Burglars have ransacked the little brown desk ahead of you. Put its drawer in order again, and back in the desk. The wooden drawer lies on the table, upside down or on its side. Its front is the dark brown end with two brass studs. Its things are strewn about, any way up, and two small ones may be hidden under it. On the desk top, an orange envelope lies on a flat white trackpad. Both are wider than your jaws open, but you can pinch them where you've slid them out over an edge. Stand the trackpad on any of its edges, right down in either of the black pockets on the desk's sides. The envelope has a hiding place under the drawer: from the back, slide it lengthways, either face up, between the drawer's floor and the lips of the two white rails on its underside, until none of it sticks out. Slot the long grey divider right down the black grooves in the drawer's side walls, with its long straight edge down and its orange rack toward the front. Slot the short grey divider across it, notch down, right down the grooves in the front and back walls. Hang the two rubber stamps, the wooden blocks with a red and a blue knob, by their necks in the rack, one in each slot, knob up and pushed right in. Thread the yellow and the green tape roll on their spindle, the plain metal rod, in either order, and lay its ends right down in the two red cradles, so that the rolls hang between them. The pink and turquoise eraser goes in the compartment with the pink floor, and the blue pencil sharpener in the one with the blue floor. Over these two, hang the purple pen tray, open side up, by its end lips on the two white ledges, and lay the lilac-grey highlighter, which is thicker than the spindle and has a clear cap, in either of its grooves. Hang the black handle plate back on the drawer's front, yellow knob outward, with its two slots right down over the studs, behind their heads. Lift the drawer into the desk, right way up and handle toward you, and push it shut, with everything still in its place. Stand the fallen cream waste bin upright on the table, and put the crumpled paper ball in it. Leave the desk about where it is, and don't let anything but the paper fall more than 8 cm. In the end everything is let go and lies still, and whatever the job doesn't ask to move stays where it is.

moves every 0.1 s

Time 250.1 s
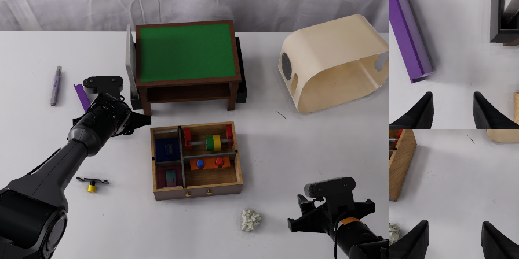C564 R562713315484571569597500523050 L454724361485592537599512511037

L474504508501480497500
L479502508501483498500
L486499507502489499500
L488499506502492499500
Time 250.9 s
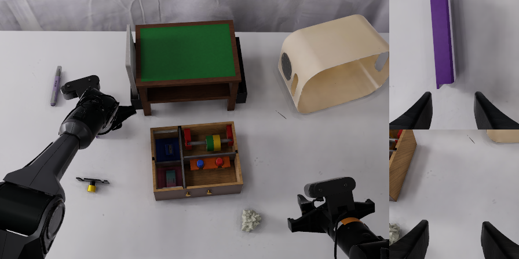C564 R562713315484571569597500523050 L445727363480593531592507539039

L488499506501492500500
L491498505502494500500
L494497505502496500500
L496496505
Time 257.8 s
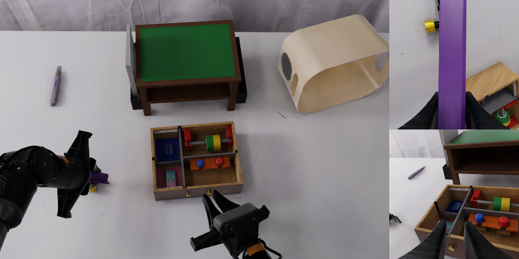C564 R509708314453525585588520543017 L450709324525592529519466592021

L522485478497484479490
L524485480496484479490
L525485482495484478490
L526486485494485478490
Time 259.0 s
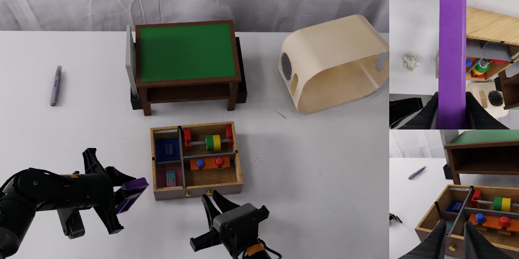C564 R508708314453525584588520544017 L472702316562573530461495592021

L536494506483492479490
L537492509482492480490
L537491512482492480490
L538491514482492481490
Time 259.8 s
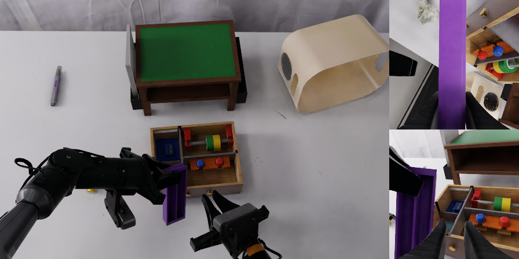C564 R508708314453525584588520544017 L493704324580556519451544575021

L520490508491497489490
L518490506493497491490
L518490505493498491490
L518491506493498491490
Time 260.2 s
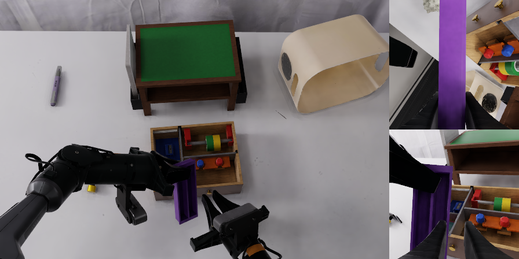C564 R508708314453525584588520544017 L497704326583553519451553569021

L516491506494498492490
L515491505494498492490
L515491505494499492490
L515491506495499492490
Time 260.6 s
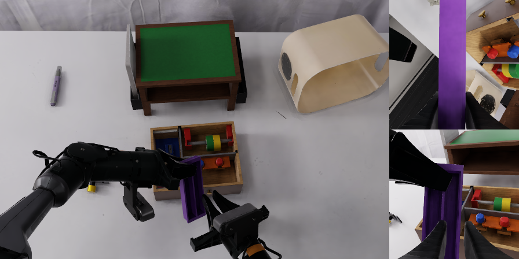C564 R508708314453525584588520544017 L499704328584551518451558565021

L514490505495499492490
L511489502497500493490
L509489501498500494490
L508489500498501495490
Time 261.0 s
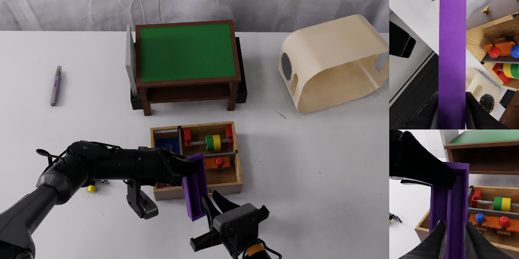C564 R508709314453525584588520544017 L500704329585550519451560563020

L508490499498501495490
L508490499498501495490
L506492499499501496490
L504495500
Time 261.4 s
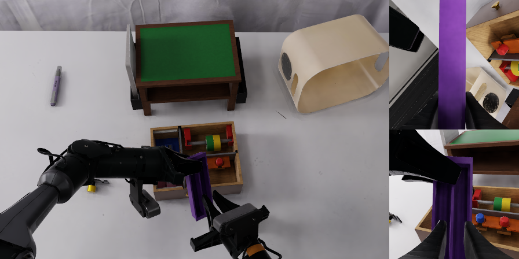C564 R508709314453525584588520544017 L502702329587547517454563563020

L502497500
hold
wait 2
R497502506
R494503511
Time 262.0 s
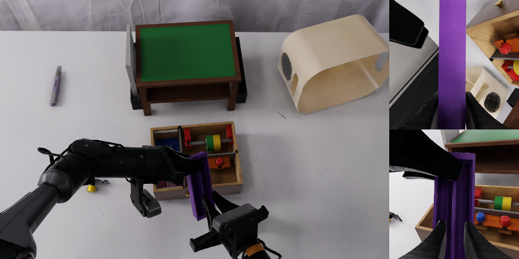C564 R508710314452525584588519544017 L503702329587546517454563563020

R492502513
R493499512
R494498511500500502500
R494499510
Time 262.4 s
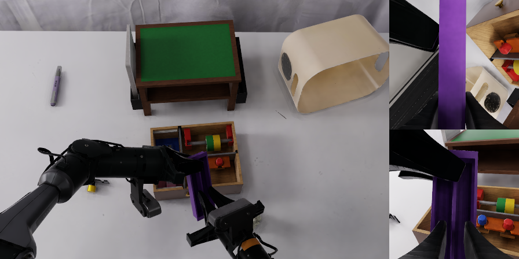C564 R506711317452525584588519545017 L503702329587546517454563563020

R494499510
R493499510
R493499511499500501500
R494499510
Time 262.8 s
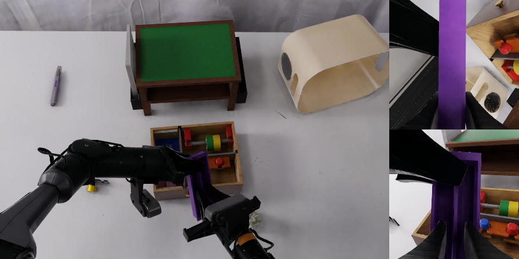C564 R505711319451525584587519545017 L503702329587546517454563563020

R496499507
R497499505
R498498504
R498498504
R499498504
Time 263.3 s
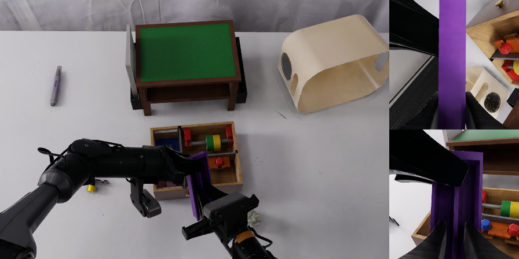C564 R504711320451526583587519545017 L503702329587546517454563563020

R499498504
R499498503
R499499502
R500500501500500501483
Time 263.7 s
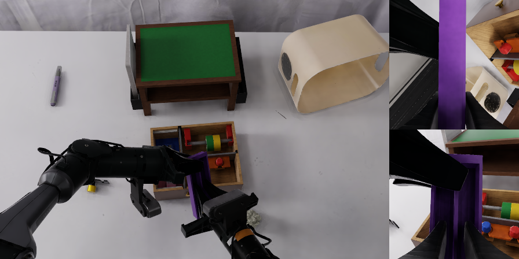C564 R504711321451526584587520545010 L503702329587546517454563563020

R500500500500500501483
hold
hold
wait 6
L500500500500500500518
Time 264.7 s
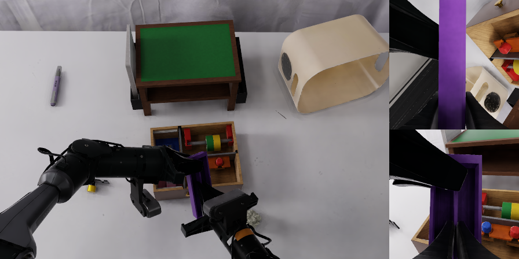C564 R504711321451525584587521544003 L503702329587546517454563563022

L500500500500500500518
L500500500500500500514
hold
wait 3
L490496498
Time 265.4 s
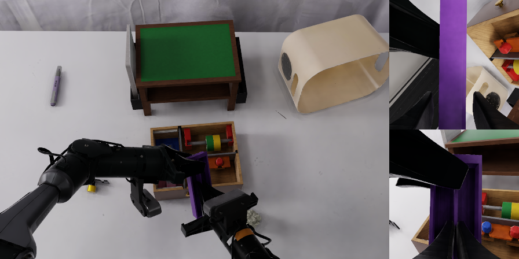C564 R504711321451525584587521544003 L503702329587546517454563563037

L480491497
L469486494
L461485491500500502500
L461494487505502507500
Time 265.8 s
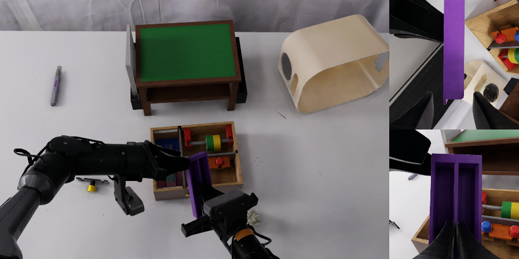C564 R504711321451525584587521544003 L494696328588545518455563564037

L462503485511503511500
R497498505493498503498 L464511485515505514500
R493497509486497506498 L464515486518506516500
R490497514480496507498 L464516488519506518500
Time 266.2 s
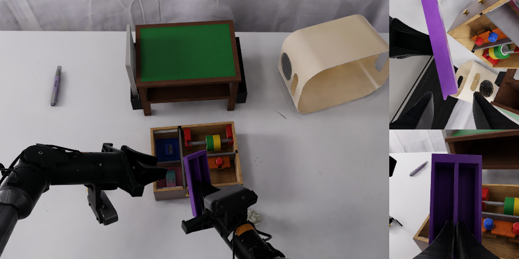C564 R503712322449531580586527544003 L483697324582552522451545575037

R487496516478496507498 L463516489519506518500
R487497517477496503498 L462516492519506519500
R487499517477496500498 L462517494518506520500
R487500517477497496498 L462517496518507521500
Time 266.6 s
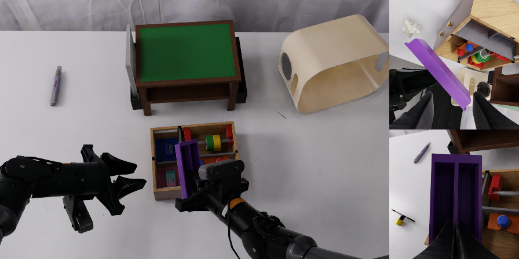C564 R499711327445549568583541538003 L472700321574561527452520585037

R488501518478498493498 L462518498517508521500
R488504518479498489498 L462518500516508521500
R489507517479499487498 L462517502516509521500
R491509517481502483498 L462517504515510522500
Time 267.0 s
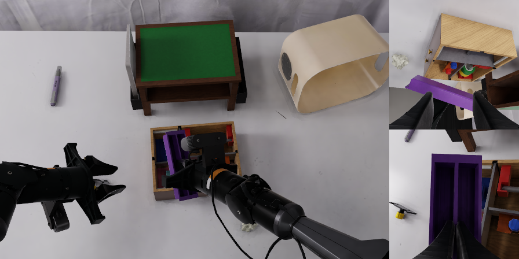C564 R493712333449568552586540531003 L462704321564570532459496591037

R492510517484503481498 L461517506514511522500
R493510516487505479498 L462517510513512522500
R493510514489506479498 L462516514512513522500
R492510513491508478498 L462516519511514522500
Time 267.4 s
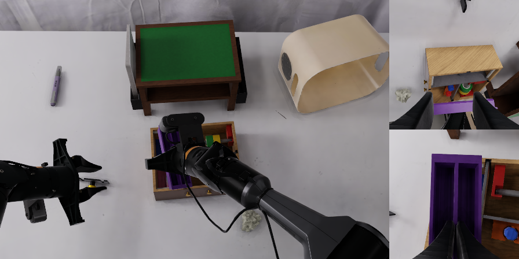C564 R490716339468584544594524523003 L452708323554578533475477594037

R493510513493510478498 L462516521510515522500
R495511511496511480498 L463516524510516522500
R497511510498512482498 L464516526509517521500
R499515506499508488498 L465516528509517521500
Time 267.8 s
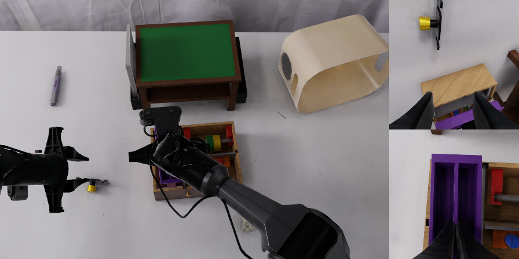C564 R486720343489590542599506514003 L444712329545584532495466594037

R502518503499505493498 L466515530509517520500
R502512500500502497498 L468515532509518520500
R503504501 L469514534508519520500
R502499501 L470514536508519520500
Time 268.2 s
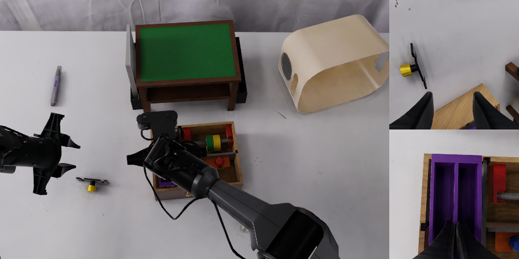C564 R486725343495591542599500511003 L436716339535588531521460589037

R502498500 L471514537508520520500
R502498500 L472514539509520519500
R502499500 L473514540509520519500
R502499499 L475513541509520519500
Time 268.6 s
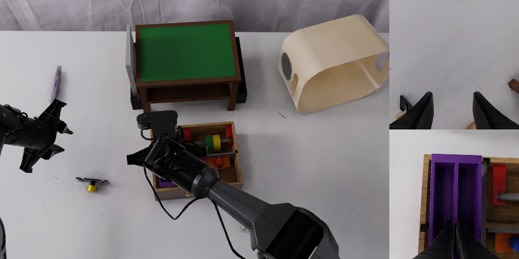C564 R486725343495590542599500511003 L427721352525591532548459578037

R502499499 L476513542509520519500
L482509529506514514500
L483508530506514514500
L482509535507516515500
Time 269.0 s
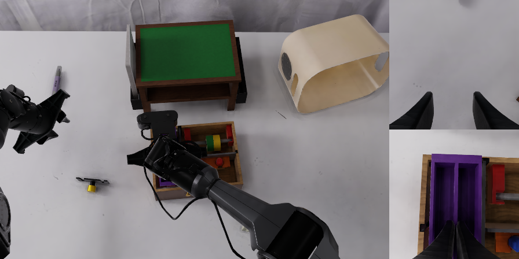C564 R486725343496590542599500510003 L422724362519592534566463566037

L484507528506513513500
L484508531507514513500
L483508536508515515500
L485506530507513513500
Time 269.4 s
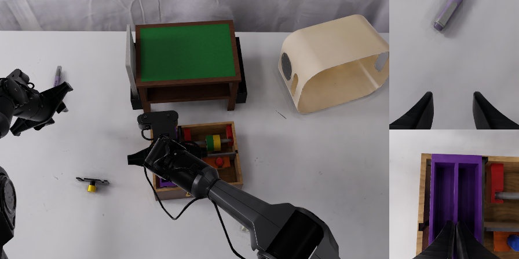C564 R487725343496591542599499510003 L419727371515592536577466554037

L484507532508513514500
L483508536508515515500
L486506531507512513500
L486506530507512514500
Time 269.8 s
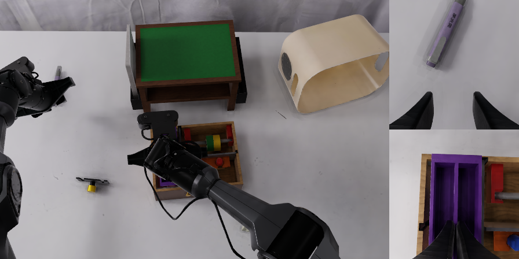C564 R487725343496591542599500510003 L416730381509591540588474540037

L486505530507512514500
L486505531508512514500
L489503522506509510500
L490502519506508509500
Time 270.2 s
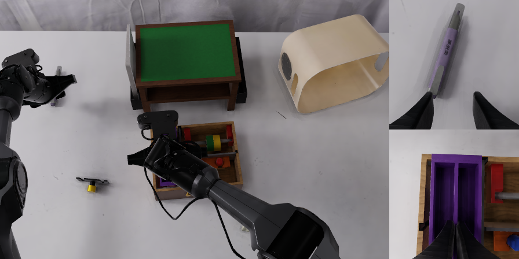C564 R487725343496591542599500510003 L413733388505590544594481529037

L491501518505507509500
L490501519506507509500
L491501517505506508500
L492500515505505507500
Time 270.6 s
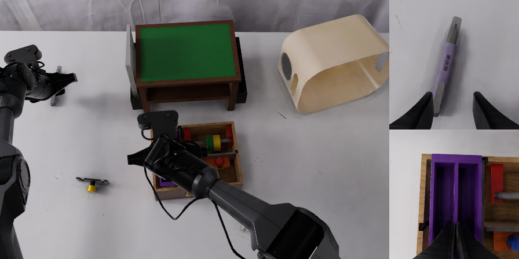C564 R487725343496591542599500510003 L412734392503589546596485523037

L492500514505505507500
L492499514505505507500
L492499514505505507500
L493499512504504507500
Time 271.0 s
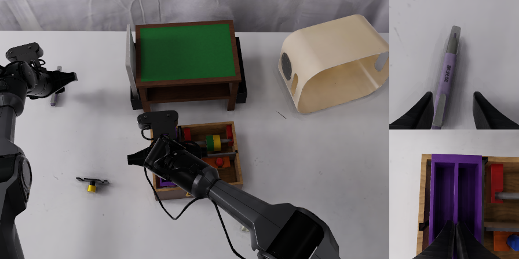C564 R487725343496591542599500510003 L411735395502588548597488519037

L494498509503503506500
L495498507503502504500
L495498506503502503500
L495498505503501503500
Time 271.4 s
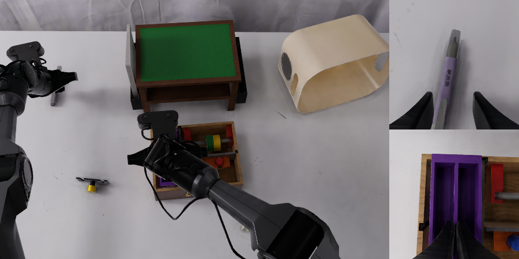C564 R487725343496591542599500510003 L411735396501588548598489517037

L495498505503501503500
L496498504502501503500
L497499502
L498500501
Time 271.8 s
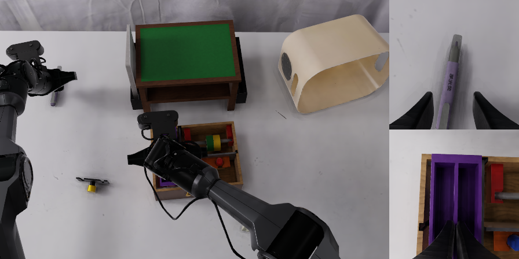C564 R487725343496591542599500510003 L410734397500587550598491516037

hold
hold
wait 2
R500500501498501499498
R502500502497502498498
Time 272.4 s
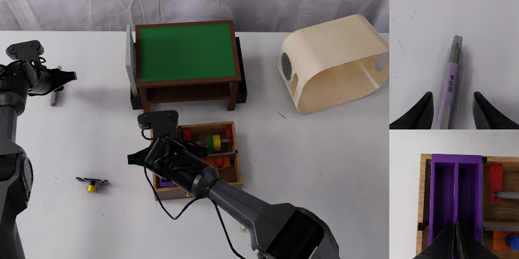C564 R487724343497591542600499509003 L410734397499587550598491516037

R501500502498502498498
R500502502
R499503502
R499503502
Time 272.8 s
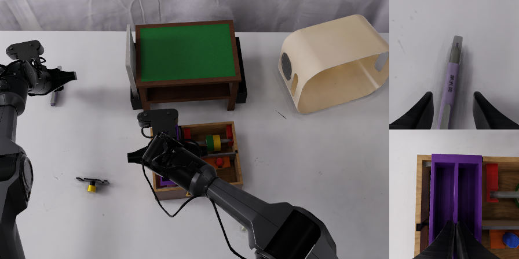C564 R487724343499591541600497508003 L410734397499587550598491516037

R499503501
R498502501
R499502501
hold
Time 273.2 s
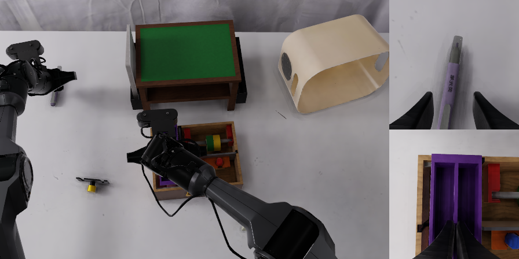C564 R487725343499591541600497508003 L410734397499587550598491516037

hold
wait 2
R500501501501499501498
R500502502502499502498
R499504501
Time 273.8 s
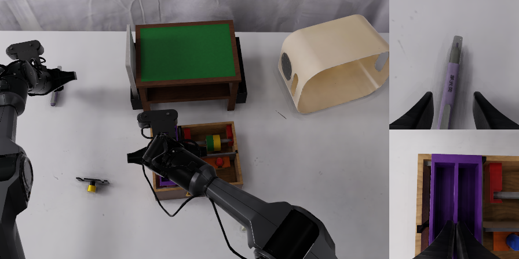C564 R487726343498591541600498508003 L410734397499587550598491516037

R500504501
R500503501
R500504501
R500503501
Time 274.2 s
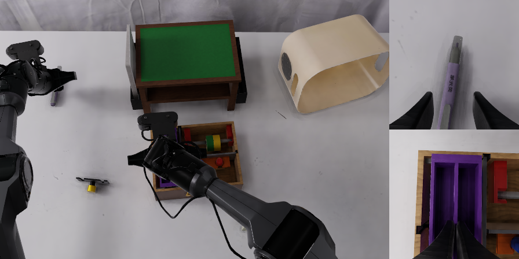C564 R487728343497591541600499509003 L410734397499587550598491516037

R502504501
R504505502
R504505502
R504505501
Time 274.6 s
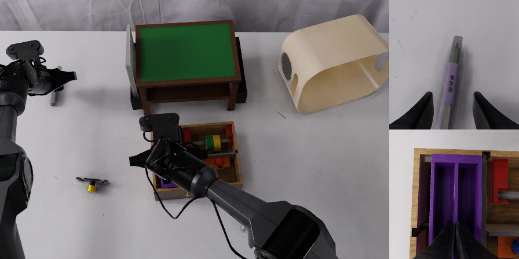C564 R487730344497591541600499509003 L410734397499587550598491516037

R503506501
R503505501
R502506501
R501507501
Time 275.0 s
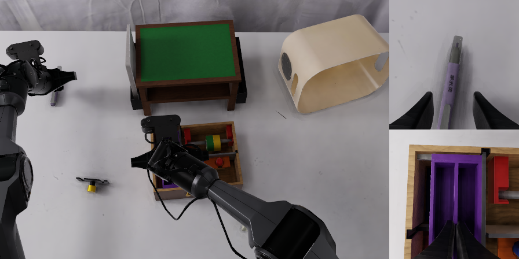C564 R488731344497591541600499509003 L410734397499587550598492516037

R501506501
R501505501
R502504500
R502503500
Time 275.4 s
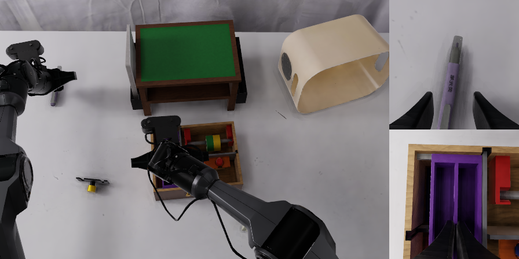C564 R488732344497591541600500509003 L410734397499587550598492516037

R502503500
R501503500
R501502500
R501502499
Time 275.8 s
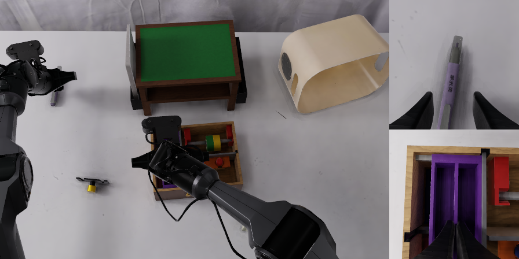C564 R488732344497591542600500509003 L410734397499587550598492516037

R501502499
hold
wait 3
L499506504500504502500
L498512507500507504500
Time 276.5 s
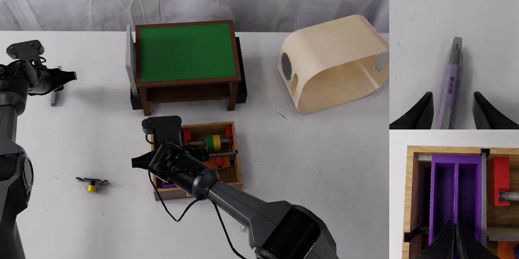C564 R488732344496591542600500509003 L410735398499586550599493514037

L497515508500509504500
L498511505500507503500
L499508505500506502500
L499506505501505502500
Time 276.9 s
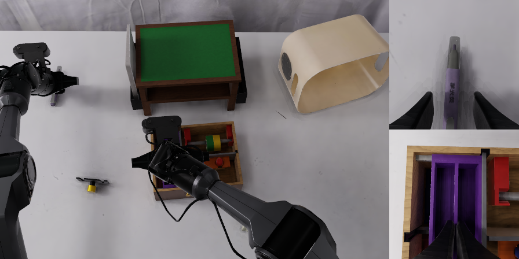C564 R488732344496591542600500509003 L409740400500587550600498505037

L498506505501504502500
L498507504500504501500
L498507505501504501500
L498506505501504501500
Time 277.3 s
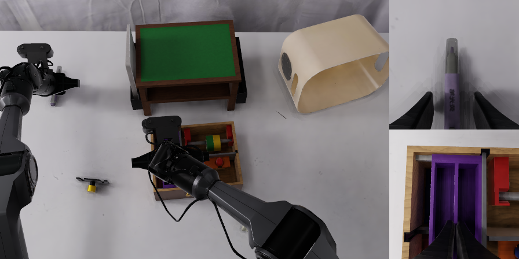C564 R488732344496591542600500509003 L409742401500587550600500499037

L498505503500503501500
L498502503
L498500501
hold
